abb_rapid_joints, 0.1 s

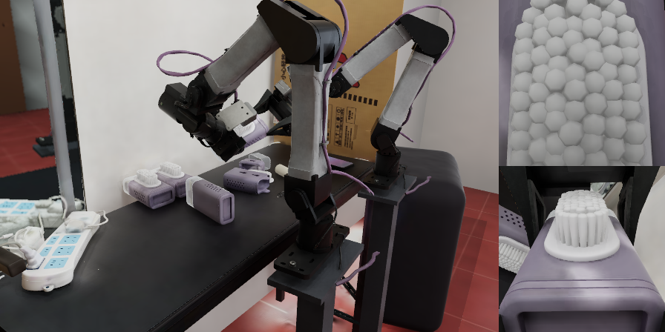R joints 18 71 28 16 -46 -55, 273 -15 197, 37 88 -30, 81 -15 56, 69. L joints -3 92 53 -28 61 103, 310 68 165, 15 -88 -45, -81 15 -57, 72. Camera -272 868 447, 52 -79 -34, -83 -55 0
T_ROB_R: MoveAbsJ [18.0,70.6,28.5,16.2,-45.8,-55.3], vmax, fine, tool0;
T_ROB_R: g_MoveTo 69.0;
T_ROB_L: MoveAbsJ [-2.9,91.5,52.9,-28.0,60.6,103.1], vmax, fine, tool0;
T_ROB_L: g_MoveTo 71.7;

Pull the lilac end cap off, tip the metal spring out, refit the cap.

T_ROB_R: MoveAbsJ [17.8,73.5,27.5,21.0,-47.4,-54.4], vmax, fine, tool0;
T_ROB_R: g_MoveTo 51.7;
T_ROB_L: MoveAbsJ [-3.2,91.8,53.4,-29.2,62.7,103.7], vmax, fine, tool0;
T_ROB_L: g_MoveTo 51.8;
